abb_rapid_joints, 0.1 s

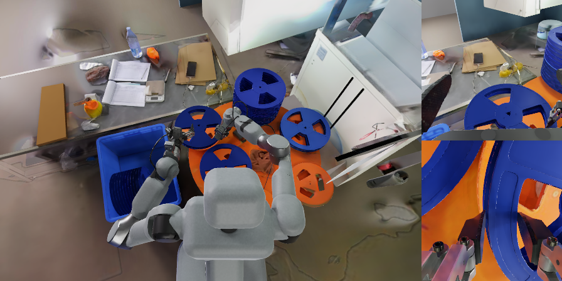R joints 10 83 -68 40 -11 20 -52, 636 23 39, 16 25 -96, 53 80 30, 35. L joints 65 -48 -21 -132 -51 34 -28, 539 210 370, 95 -15 -26, -15 -99 0, 100. Camera -136 49 1463, 46 1 -89, 1 -100 -1
T_ROB_R: MoveAbsJ [10.0,82.9,-68.1,40.5,-10.9,19.8,-52.2], vmax, fine, tool0;
T_ROB_R: g_MoveTo 35.3;
T_ROB_L: MoveAbsJ [64.6,-48.2,-21.1,-131.9,-51.2,33.5,-28.3], vmax, fine, tool0;
T_ROB_L: g_MoveTo 100.4;

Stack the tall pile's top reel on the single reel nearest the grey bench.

T_ROB_R: MoveAbsJ [9.9,82.8,-68.2,40.8,-11.0,19.6,-52.2], vmax, fine, tool0;
T_ROB_R: g_MoveTo 0.0;
